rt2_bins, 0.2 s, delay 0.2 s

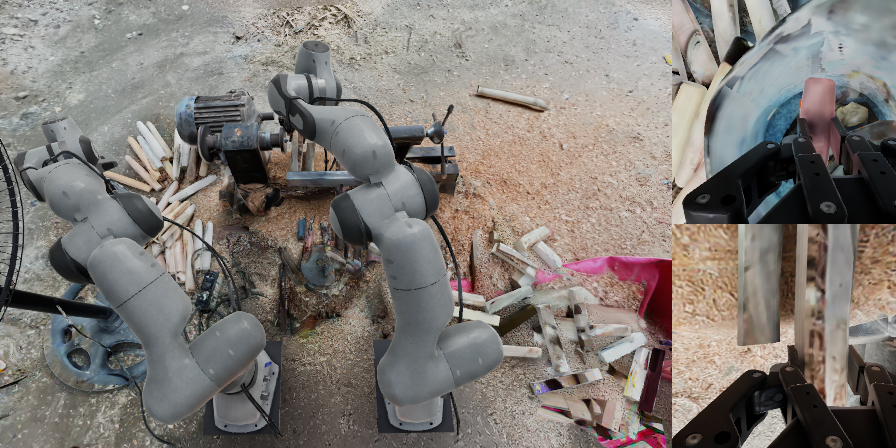R 693 94 201, -12 23 -96, 3 97 23, 37. L 473 701 95, -44 -5 -89, 4 100 -8, 20. Camera -35 -33 1245, 38 0 -92, -1 -100 -1

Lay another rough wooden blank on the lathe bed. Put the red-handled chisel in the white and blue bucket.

0 128 128 128 128 128 128 255 128 128 123 128 128 128 255
